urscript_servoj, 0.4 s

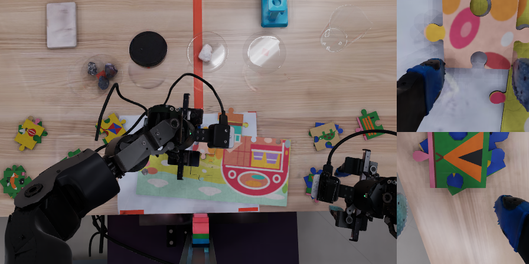R joints 5 74 -61 90 13 27 -13, 126 -273 40, 5 19 -98, 98 -20 1, 59. L joints -34 -15 72 63 -19 -41 46, 235 10 17, -4 -24 -97, -100 10 2, 44. Camera 160 3 848, 11 0 -99, -2 -100 0
servoj([0.0884, 1.2907, -1.0703, 1.5748, 0.2209, 0.4771, -0.2182]) # right
rq_move(96) # right
servoj([-0.5913, -0.2705, 1.2548, 1.1023, -0.3398, -0.7135, 0.7988]) # left
rq_move(135) # left

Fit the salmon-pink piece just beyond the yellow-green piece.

rq_move(97) # right
servoj([-0.5946, -0.2658, 1.2561, 1.0968, -0.3503, -0.7160, 0.8076]) # left
rq_move(95) # left
